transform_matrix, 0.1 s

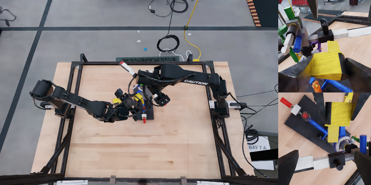R 49 -39 234, 13 25 -96, 75 60 26, 74. L 33 24 195, 66 -66 -35, -75 -61 -25, 40. Camera -300 -2 1023, 40 2 -92, 1 -100 -2
right matrix: -0.644 0.753 0.134 0.049 0.758 0.603 0.250 -0.039 0.108 0.263 -0.959 0.234; gripper: 0.074
left matrix: 0.052 -0.749 0.660 0.033 -0.430 -0.614 -0.663 0.024 0.902 -0.249 -0.354 0.195; gripper: 0.040

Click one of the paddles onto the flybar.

right matrix: -0.644 0.753 0.134 0.048 0.757 0.603 0.251 -0.039 0.108 0.264 -0.959 0.234; gripper: 0.079
left matrix: 0.082 -0.731 0.678 0.031 -0.377 -0.652 -0.658 0.061 0.923 -0.201 -0.329 0.201; gripper: 0.000
